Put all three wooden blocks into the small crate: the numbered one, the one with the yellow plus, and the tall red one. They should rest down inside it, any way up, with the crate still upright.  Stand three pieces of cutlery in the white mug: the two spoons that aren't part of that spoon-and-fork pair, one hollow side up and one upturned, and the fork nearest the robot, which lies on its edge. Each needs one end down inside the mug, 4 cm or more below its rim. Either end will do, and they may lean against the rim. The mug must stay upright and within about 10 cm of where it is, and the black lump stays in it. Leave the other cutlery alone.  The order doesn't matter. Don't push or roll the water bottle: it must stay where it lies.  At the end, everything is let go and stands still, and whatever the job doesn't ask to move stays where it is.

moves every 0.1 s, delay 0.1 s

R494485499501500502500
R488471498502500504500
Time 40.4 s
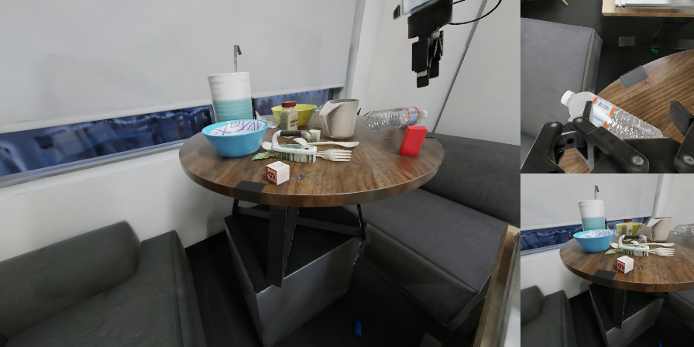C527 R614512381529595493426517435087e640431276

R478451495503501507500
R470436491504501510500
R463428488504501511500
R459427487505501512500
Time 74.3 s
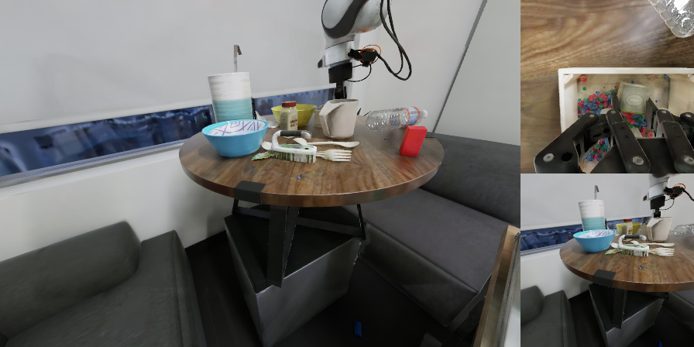C527 R577536420516598492456500410037e616439320

R500500501500500500505
R499500501
R499500501
R499500501
R500500501
R500500501
R500500501
R500500501
R500484501
R500467501
R500445493501501501522
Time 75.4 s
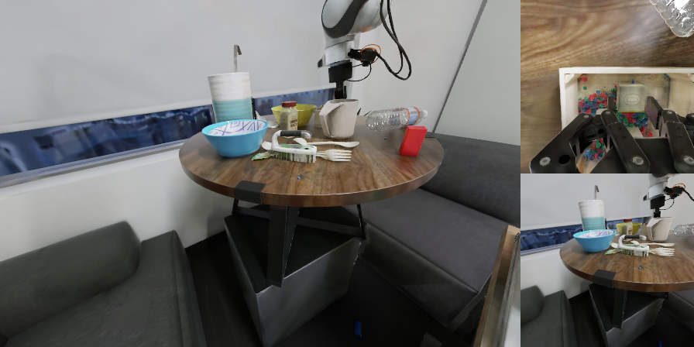C527 R577534421516598493455500410041e617439319

R501430485501501502522
R502437470501501503520
R502451459500501504511
R502467450499501504500
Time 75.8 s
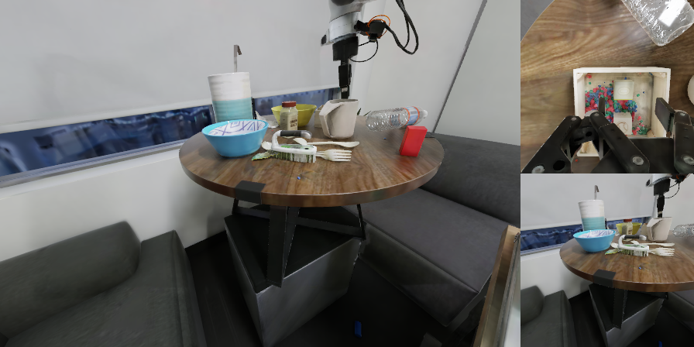C527 R578516417515599496455503411063e620436313

R501483456498502504500
R501493452498502504500
R501499448499503504500
R500501442499503505500
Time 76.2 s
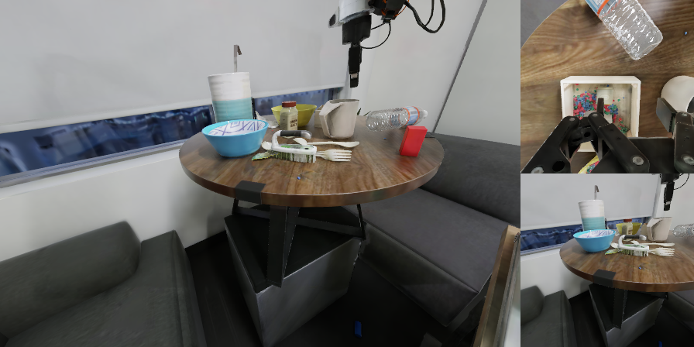C527 R579511407513599496456502410063e624432302

R499500450500504505500
R499502449501504505500
R499504448502504506500
R499507444502504506500
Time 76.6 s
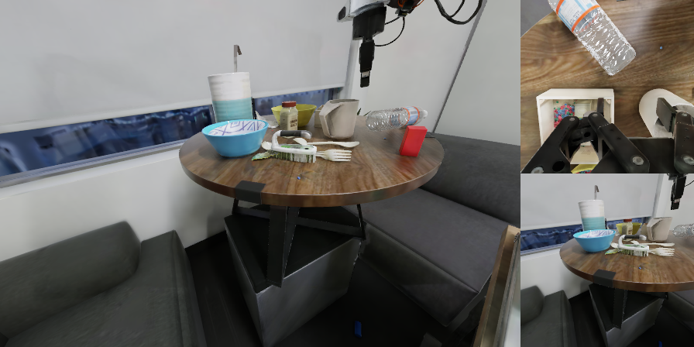C527 R580511394511599496455501411063e629431291

R498506452501504506500
R499507450501504506500
R498508449501504506500
R498509446502505506500
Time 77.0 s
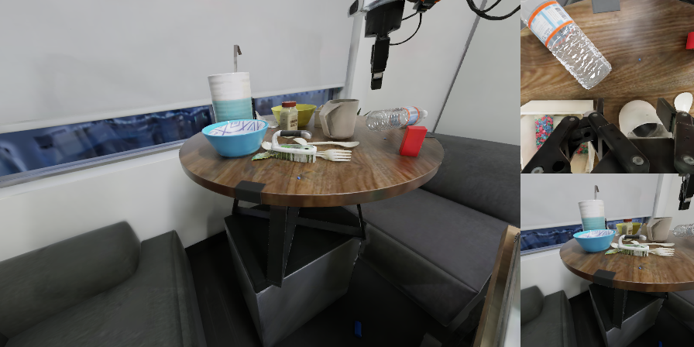C527 R582512382509600497454501411063e634431280

R498508454502504506500
R498508452502504506500
R499509450502504506500
R498511446501505506500
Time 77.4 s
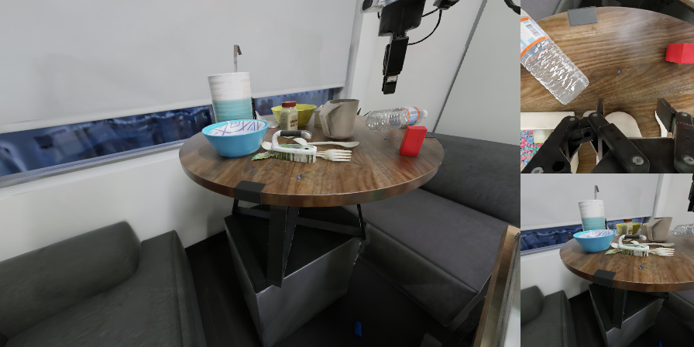C527 R583514370507600498453502412063e640433269

R497509454501504506500
R498511454502504506500
R498513452502504506500
R498515449501504507500
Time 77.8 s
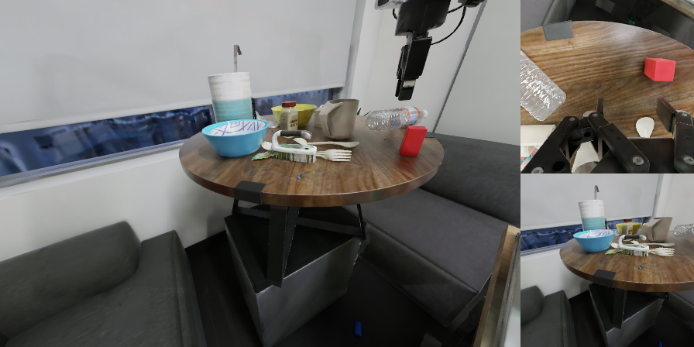C527 R584517358506600499452502412063e646437258

R497513456501504506500
R497518467501503506500
R496523478501503505500
R495526484500503505500
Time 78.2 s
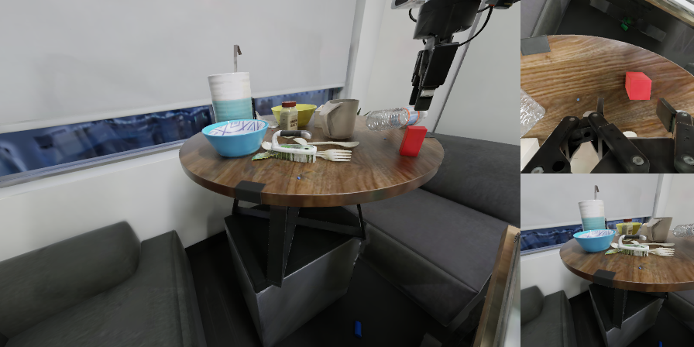C527 R585521348503600501452502412063e651441250

R494525486499503504500
R493520488499503504500
R492515490499503504500
R491512491499503504500
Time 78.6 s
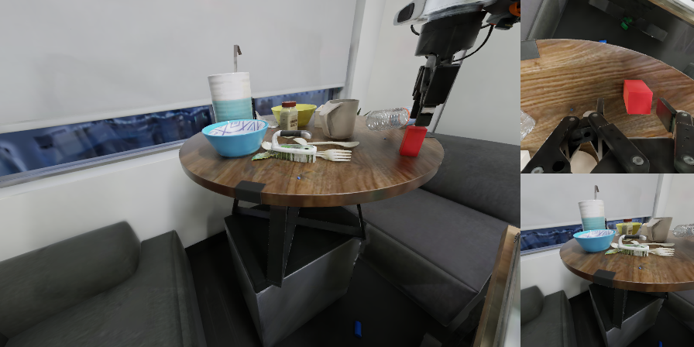C527 R586528347503600501452502413063e652442249

R491511492499503504500
R491511492499503504500
R491511492499503503500
R491511492499503503500
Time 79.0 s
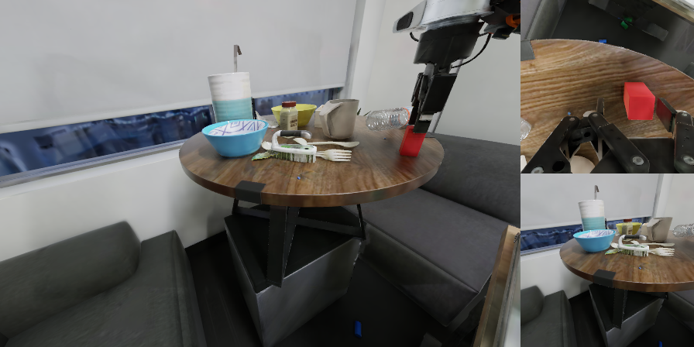C527 R586531347503600501451502413063e652442249

R491508492499502503500
R491505493498502504500
R491503493498503504500
R491502493498503504500
